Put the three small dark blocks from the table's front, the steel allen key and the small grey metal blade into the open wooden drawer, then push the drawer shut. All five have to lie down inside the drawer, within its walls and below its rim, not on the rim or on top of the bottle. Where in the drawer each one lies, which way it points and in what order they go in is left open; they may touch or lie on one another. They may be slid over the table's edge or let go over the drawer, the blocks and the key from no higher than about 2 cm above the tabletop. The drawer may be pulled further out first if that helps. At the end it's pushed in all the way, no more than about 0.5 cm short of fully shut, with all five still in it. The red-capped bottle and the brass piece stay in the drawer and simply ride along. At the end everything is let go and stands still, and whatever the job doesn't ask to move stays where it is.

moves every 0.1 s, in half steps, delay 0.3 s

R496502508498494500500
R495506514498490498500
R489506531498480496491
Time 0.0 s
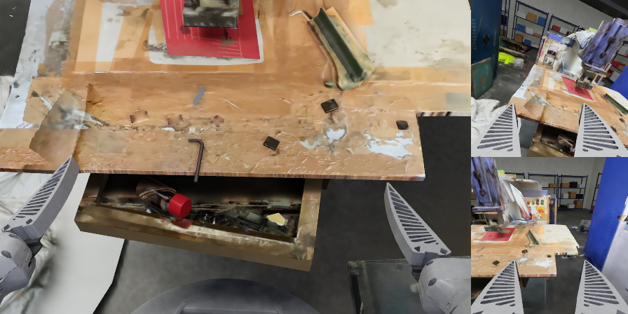C561 R565663326504538593600498496119e538621166 L438662332507536593595469505119e442618168

R486512539494472496491
R480514553494464494487
R477514561494460492492
R479512565494458492486
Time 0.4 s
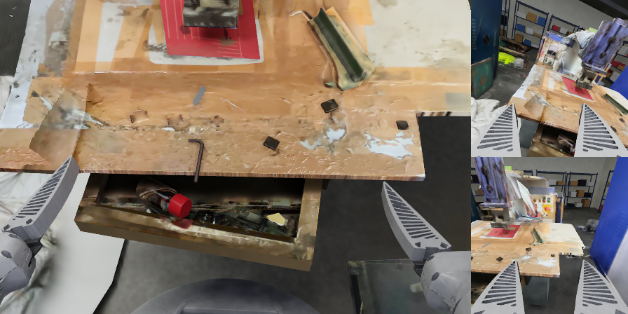C561 R563665329496540591600497506111e544628170 L438662332507536593595469505119e442618168

R479510565494458492491
R477512561492460492487
R477512557490462490492
R470510553487466487487
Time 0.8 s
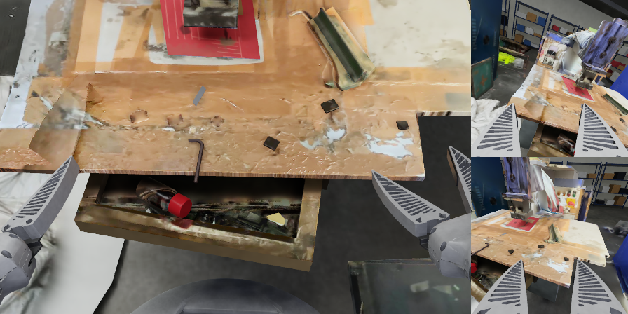C561 R558670341470547583593495537090e567645191 L438662332507536593595469505119e442618168

R460512548485468485492
R450512538483470483487
R449512534481472481491
R443510531479474477486
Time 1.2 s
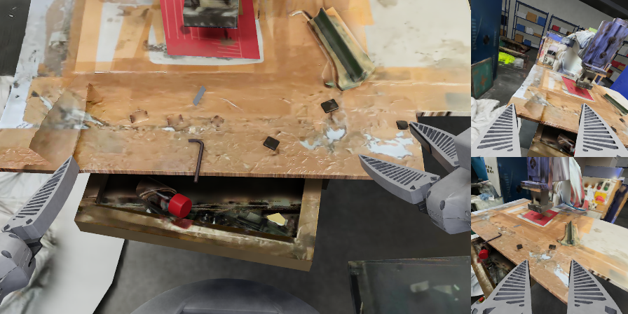C561 R550674350454557568580494559072e587648215 L438662332507536593595469505119e442618168

R443506533477476475492
R444500537479478475486
R446492542481480473491
R444490545481480475487e526378683
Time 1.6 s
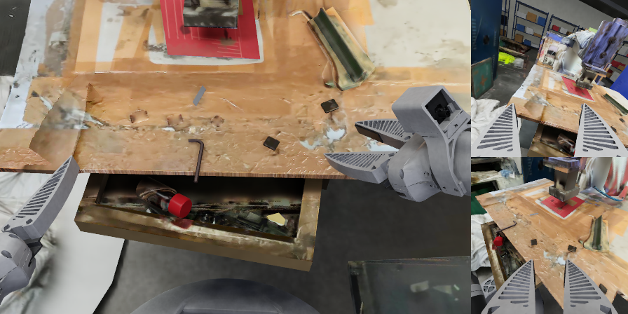C561 R536682352451575546566497575053e599642243 L438662332507536593595469505119e442618168

R456492554483482473493e506362680
R457498558491488478494e482398643
R453502560497494484500e463438608
R460486556506498494500
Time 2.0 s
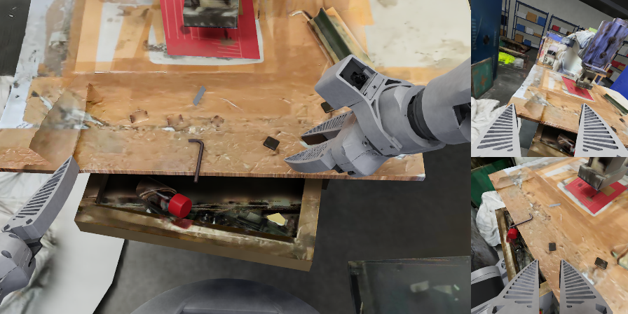C561 R523686352456586527555502584036e601632269 L438662332507536593595469505119e442618168

R465498526
R484508505
R496506500e502492504
Re506490502
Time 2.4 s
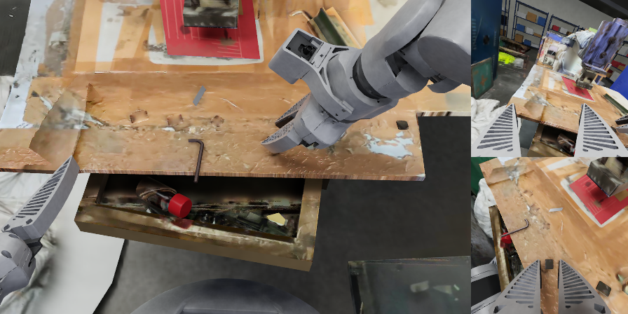C561 R515688360462590522551500586033e597621287 L438662332507536593595469505119e442618168

R500496506
R500498504
hold
hold
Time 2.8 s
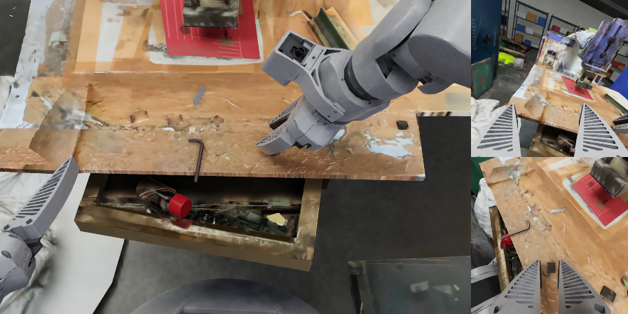C561 R514689361463590522551500586033e596621288 L438662332507536593595469505119e442618168

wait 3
R500506500e502500498
R500518502500498500500e504502496
R500520504e502502496
R500510504e502500498
hold
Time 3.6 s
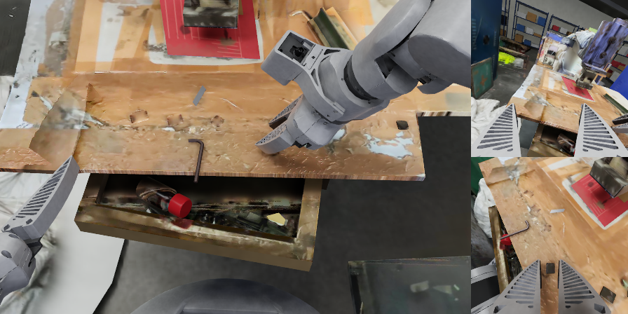C561 R514690361462590522551500586033e596621288 L438662332507536593595469505119e442618168

hold
hold
hold
hold
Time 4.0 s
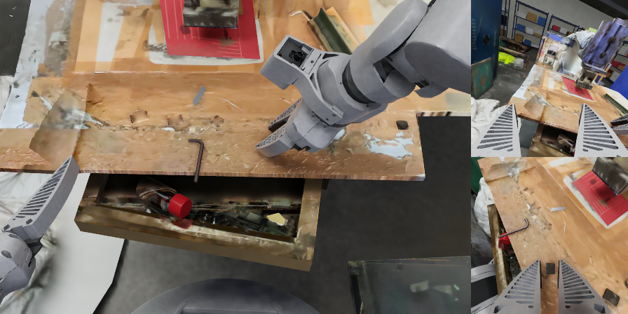C561 R513692361462590522550500587032e597621288 L438662332507536593595469505119e442618168

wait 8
R502500502500498500480
R502500502500498500480
R500500502500500500491
hold
hold
hold
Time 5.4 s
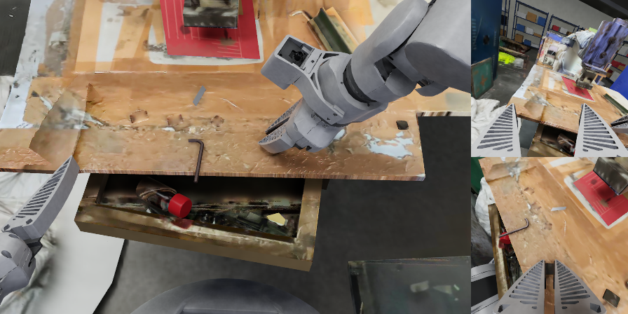C561 R514692361462590521549500587015e597620288 L438662332507536593595469505119e442618168

R500492500500500500486
R500486500500500500485
R500474500500500500486
R500466502e513464513
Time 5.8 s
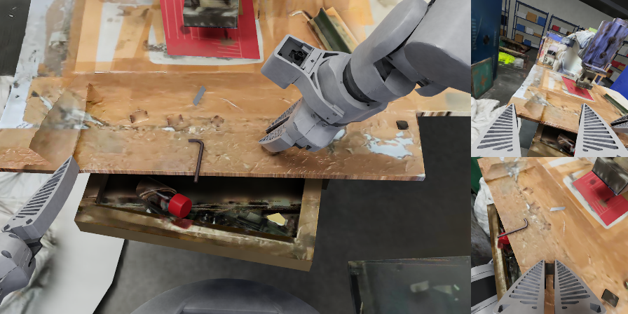C561 R514692361462590522550500587015e597620288 L438662332507536593595469505119e442618168

R500476504e514466509
R505482514
R502494506
hold
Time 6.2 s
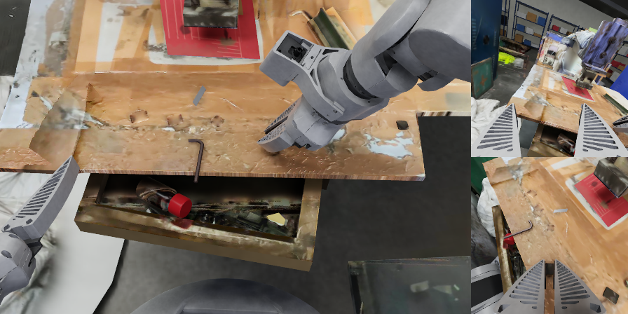C561 R513688360462590521550501587015e598617289 L438662332507536593595469505119e442618168

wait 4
R495500480
R490500462
R489502432
R486504411498502500490e523506471
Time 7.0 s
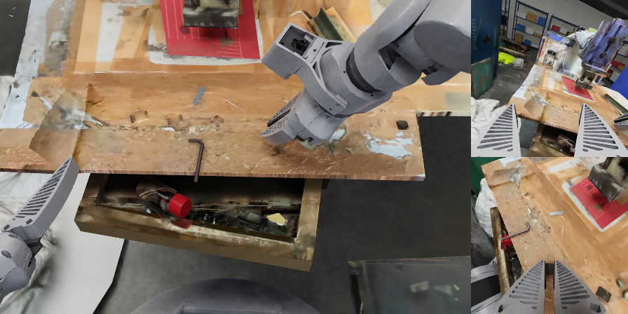C561 R513687360462590522549500587015e599616289 L438662332507536593595469505119e442618168

R488520410e529498469
R493520436
R494524464
R497532480
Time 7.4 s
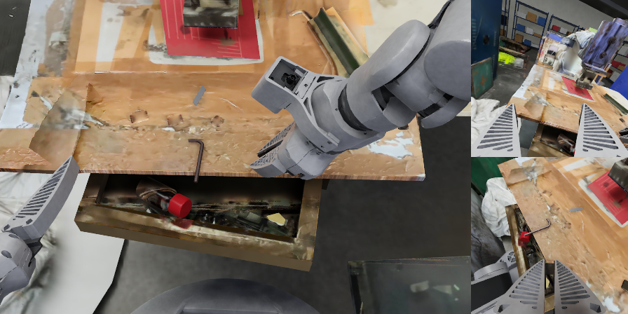C561 R510688345462590521550501587015e601618285 L438662332507536593595469505119e442618168

R502522496500502500514e512488495
R500510494500502500510e512482499
R503490512504502500510
R500494508
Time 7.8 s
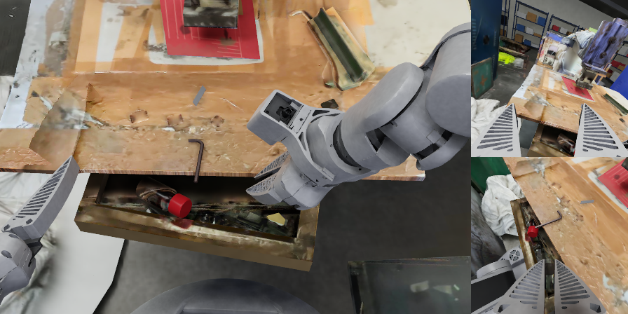C561 R509692339462590521550501586015e603619282 L438662332507536593595469505119e442618168

hold
hold
hold
hold
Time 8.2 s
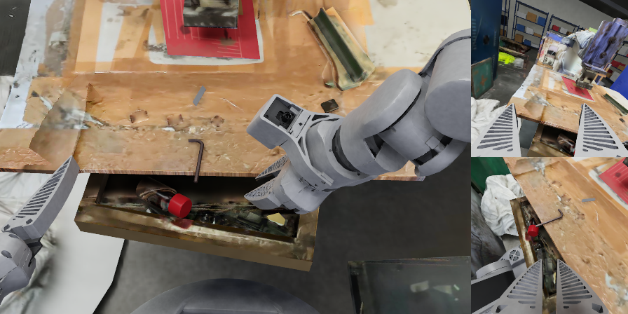C561 R509692340462590522551500586024e605617281 L438662332507536593595469505119e442618168

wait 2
R502486502
R504470502
R517464523502510500500
R528466545502520500500e514458509
R545480566502530500506e516458507
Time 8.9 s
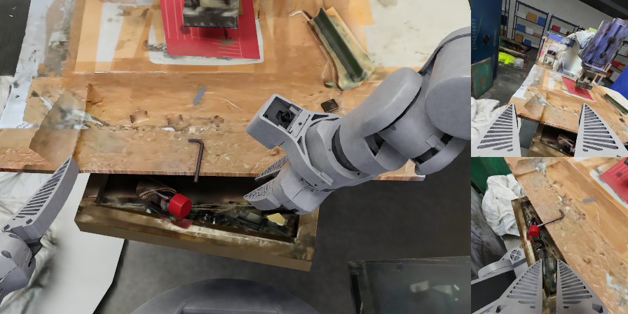C561 R509691339462590521551501586024e605616282 L438662332507536593595469505119e442618168

R556480592504538500506
R569490603504546500508
R577496607502552500506
R577500603500550500508
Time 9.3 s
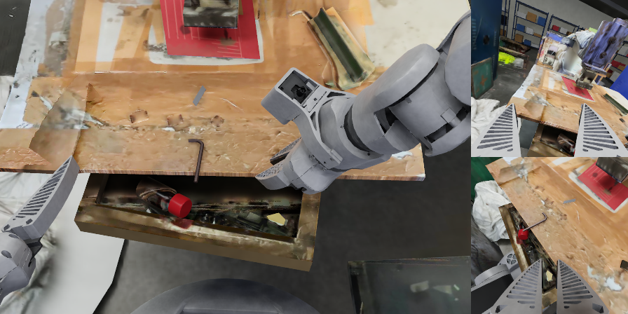C561 R516686349467590528566501575028e607611283 L438662332507536593595469505119e442618168

R570502597500544500506
R554510578502528500500e493492514
R541516562502516500500e493492512
R526508547502506500500
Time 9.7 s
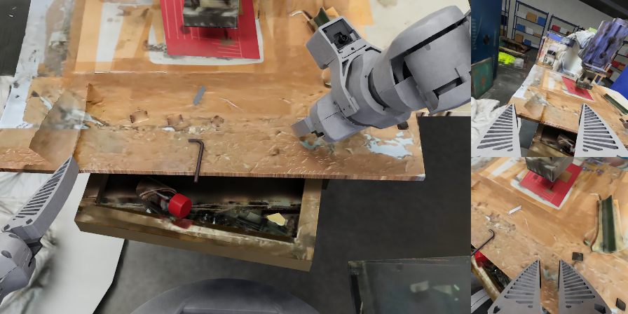C561 R531687369478590537587501549037e606610285 L438662332507536593595469505119e442618168

R518506533
R509506514
R504502504
R500500500
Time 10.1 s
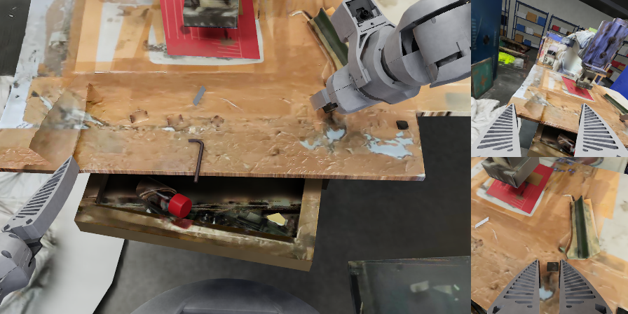C561 R537689378481590539590500543037e605609287 L438662332507536593595469505119e442618168

hold
R500506500500502500500e500504498
R502516498500504500500e500508496
R500520498e500510494
R500514496e500506496
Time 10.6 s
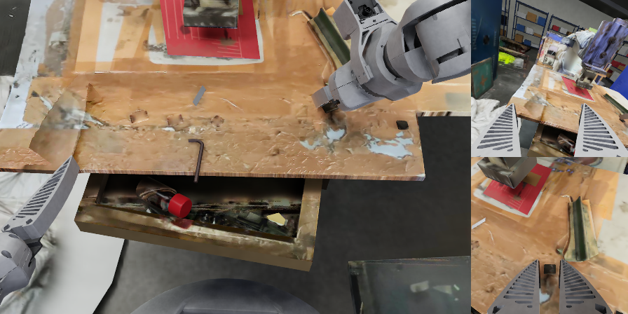C561 R538689379481590540590500543037e604609287 L438662332507536593595469505119e442618168

R500506500
hold
hold
hold
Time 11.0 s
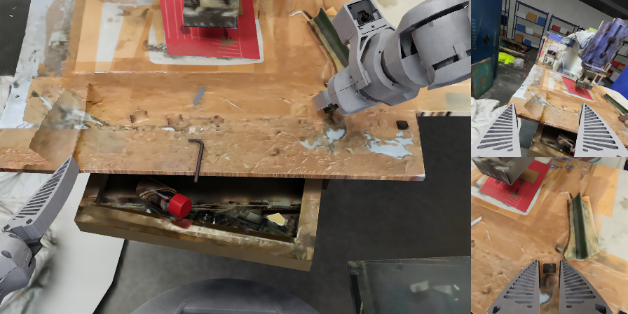C561 R538692379482590540591500542037e604610287 L438662332507536593595469505119e442618168

R500502500500502500481
R500502500500502500481
R498502498500500500491
hold
hold
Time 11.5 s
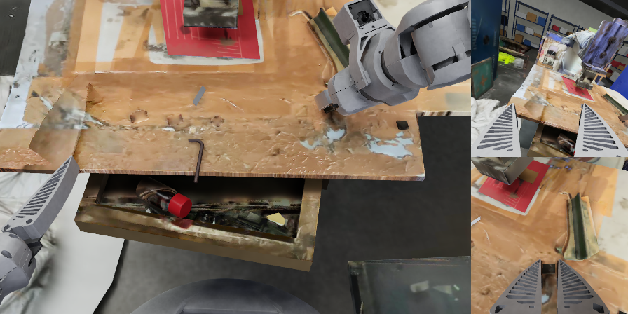C561 R538692379482590540591500541021e604610287 L438662332507536593595469505119e442618168

hold
R500494498500500500480
R500486498500500500480
R502474502500500500480
R504464506
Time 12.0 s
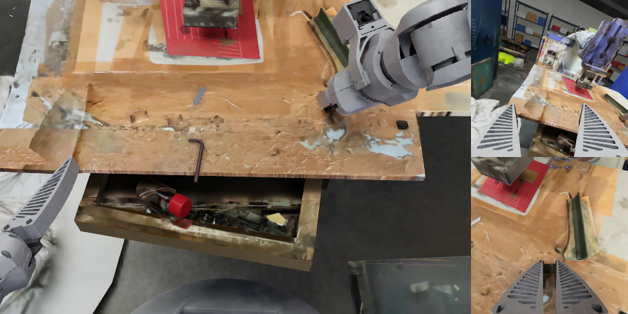C561 R538692379482590540591500541021e604610287 L438662332507536593595469505119e442618168

R504470508
R502480510
R502488508
R502488508
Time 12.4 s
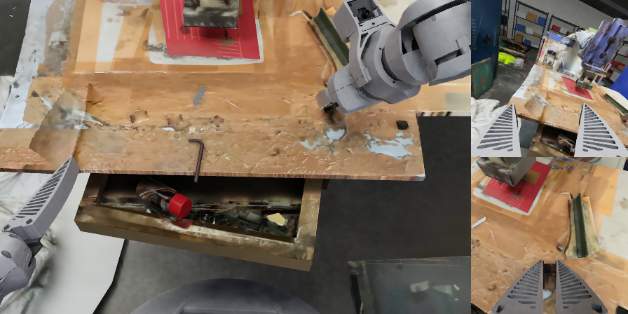C561 R538689378482590539591501541021e604609287 L438662332507536593595469505119e442618168

R502488508
R502488508
R502494504
R502496502
hold
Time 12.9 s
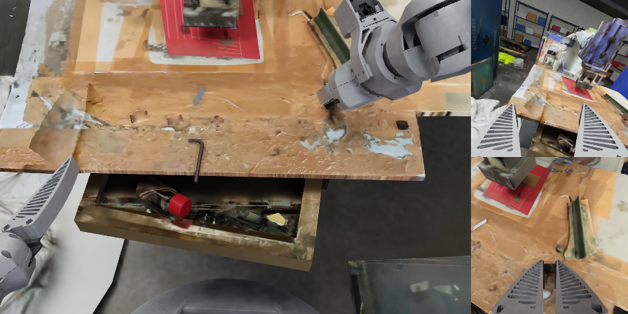C561 R538688378482590539591500541021e605608287 L438662332507536593595469505119e442618168

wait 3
R487500489500496500490
R477500477502492502490
R460502454502486502490
R447504440504482504490
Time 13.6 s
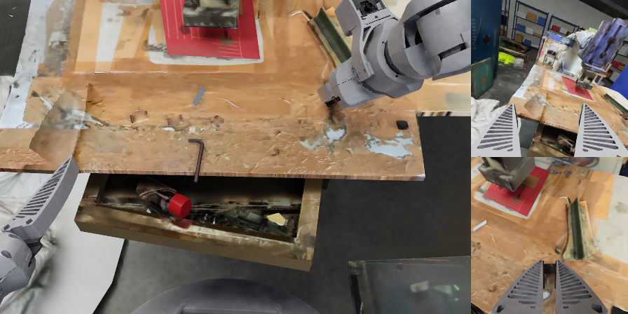C561 R537687378482590540591500542021e605608286 L438662332507536593595469505119e442618168

R430502423504476504490
R420504407504472506490
R416504406506470506490
R418504408506470506490
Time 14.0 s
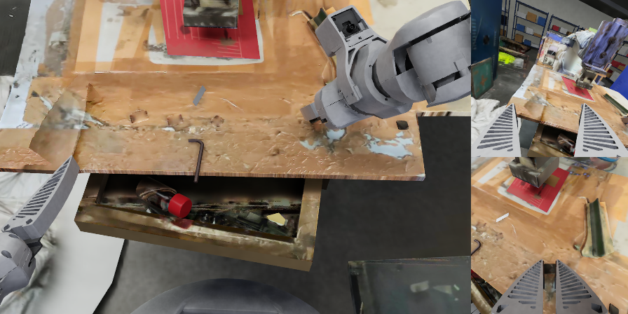C561 R527687367475589539585500553021e607609283 L438662332507536593595469505119e442618168

R428504419504474504490
R437504429502478504490
R449516444502484504490
R458530450500486502490
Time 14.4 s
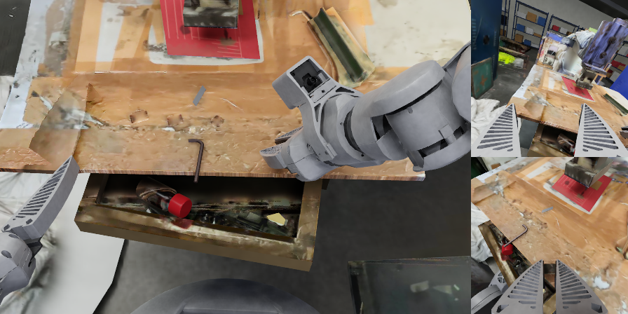C561 R513686351466586537574500568021e609611279 L438662332507536593595469505119e442618168

R474534465498492502490
R485532481
R494522490498498500514
R496512492498500500510
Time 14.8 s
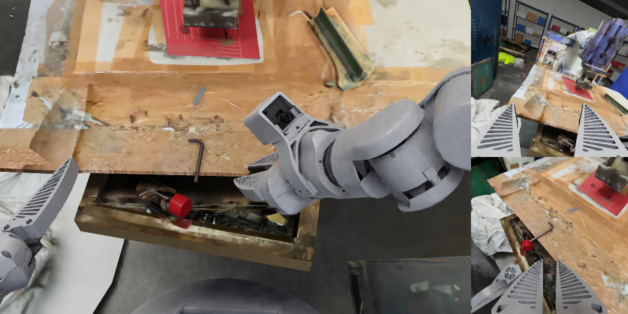C561 R504689342460585535565499576021e609614278 L438662332507536593595469505119e442618168

R498508494500500500510
R500508494
R500506494
R500506494
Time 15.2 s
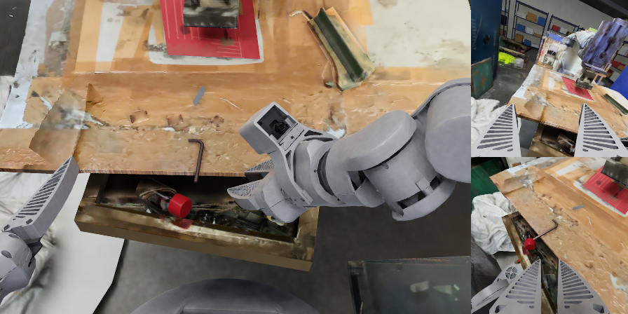C561 R504691341460585535565500576029e608615277 L438662332507536593595469505119e442618168

R498504496
R498502498
hold
hold
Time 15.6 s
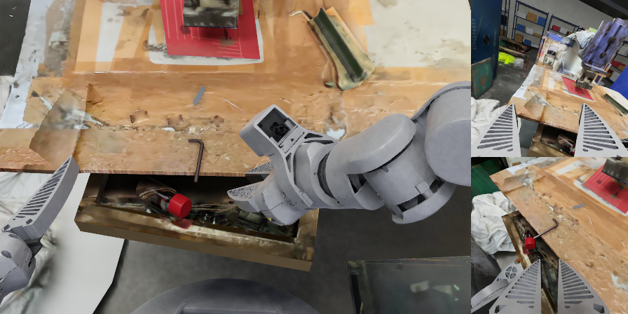C561 R504692341460585535565500576029e609615277 L438662332507536593595469505119e442618168

R502484500
R504466502500498500500
R527462517500490498500
R547466530500484494500
R580482544500476490500
R596488552500468490500
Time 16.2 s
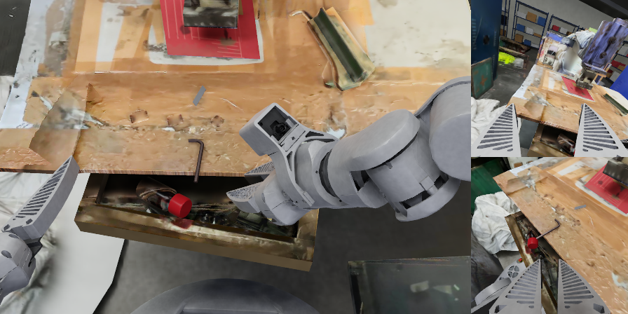C561 R504689340459585533563501577029e609613277 L438662332507536593595469505119e442618168

R623494557495462486500
R641496562495456484500e520450495
R657494571493448482500e512452503
R674488578495442480500e503458516
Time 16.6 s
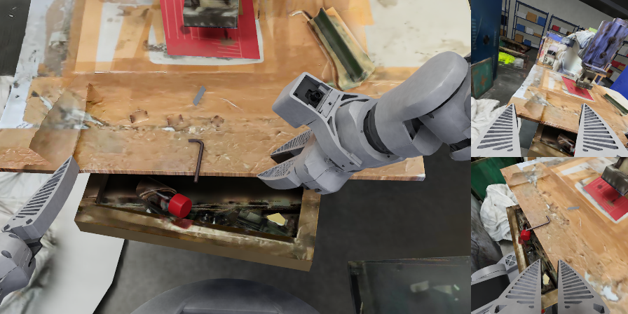C561 R516687346457587525549499587029e612607277 L438662332507536593595469505119e442618168

R684490576495440478500e491466530
R683494570493442478500e480472545
R651500557495458484500
R600502552500478492500
